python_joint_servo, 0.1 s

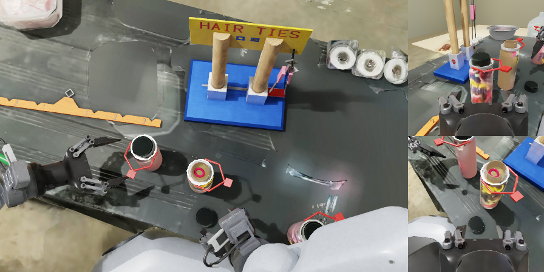R joints 6 66 -117 109 91 6 40, 229 -34 97, 28 34 -90, 77 -64 -1, 63. L joints 80 -46 -2 -74 -21 -29 28, 302 188 102, 52 -74 -42, -82 -57 0, 80. Camera 165 -23 1134, 21 6 -98, 26 -97 0
right.servo_j([0.113, 1.153, -2.036, 1.909, 1.586, 0.107, 0.700])
right.gripper.move(0.063)
left.servo_j([1.388, -0.796, -0.037, -1.298, -0.369, -0.509, 0.490])
left.gripper.move(0.080)

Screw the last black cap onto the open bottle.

right.servo_j([0.085, 1.172, -2.047, 1.867, 1.566, 0.114, 0.681])
left.gripper.move(0.081)
